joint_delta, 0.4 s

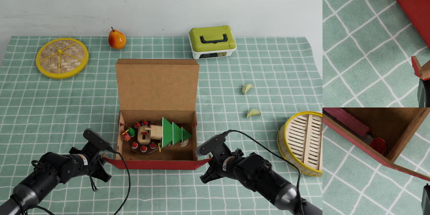R joints 33 69 -34 -1 37 -1, 210 -164 86, 31 20 -93, 56 -83 1, 0. L joints -24 67 -33 -7 37 17, 216 183 85, 31 -23 -92, -59 -80 0, 0. Camera 0 -3 851, 47 0 -88, 0 -100 0

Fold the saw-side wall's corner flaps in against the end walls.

R484531467526484474500 L500533468491483506500
